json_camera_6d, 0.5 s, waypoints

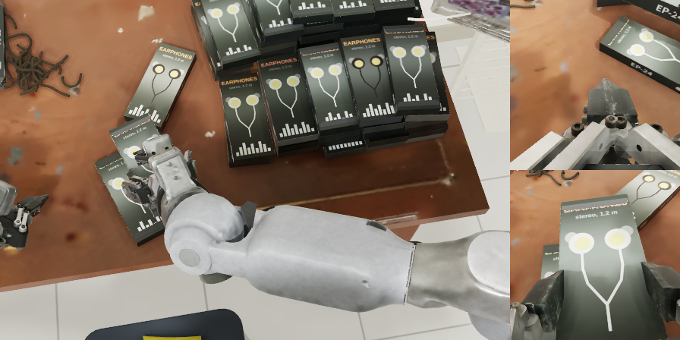R -169 -12 1087, -36 -30 88, 87 -44 21, 64. L -326 44 1044, 35 -34 87, 89 42 -19, 0. Camera 1062, 0 -42 -91
{"right": {"position": [-0.169, -0.012, 1.087], "rotation": [-0.326, -0.844, -0.426, 0.872, -0.442, 0.209], "gripper": 0.064}, "left": {"position": [-0.326, 0.044, 1.044], "rotation": [0.302, -0.840, -0.450, 0.885, 0.422, -0.194], "gripper": 0.000}}

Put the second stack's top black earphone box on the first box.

{"right": {"position": [-0.202, 0.023, 1.108], "rotation": [-0.332, -0.841, -0.426, 0.868, -0.449, 0.210], "gripper": 0.057}, "left": {"position": [-0.326, 0.043, 1.044], "rotation": [0.302, -0.840, -0.451, 0.885, 0.423, -0.194], "gripper": 0.000}}
